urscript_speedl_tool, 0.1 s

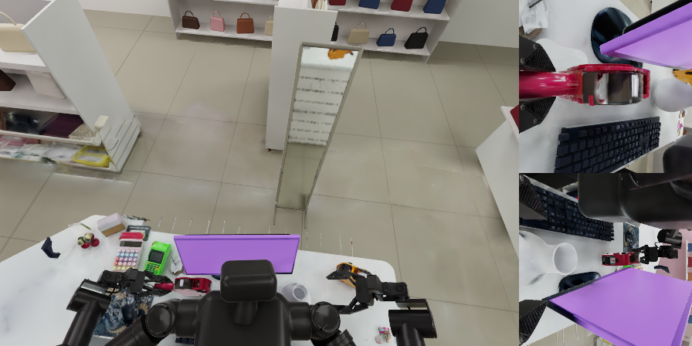R 268 1082 217, -86 49 10, 12 0 99, 89. L -351 1265 269, 82 57 0, 0 1 -100, 28. Camera 1337, 2 83 56, 100 -3 0

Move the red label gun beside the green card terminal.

speedl(in_tool([0.000, 0.000, 0.000, 0.00, 0.00, 0.00]), a=5) # right
rq_move(33) # right
speedl(in_tool([-0.074, 0.037, -0.117, -0.36, 0.04, 0.18]), a=5) # left
rq_move(255) # left
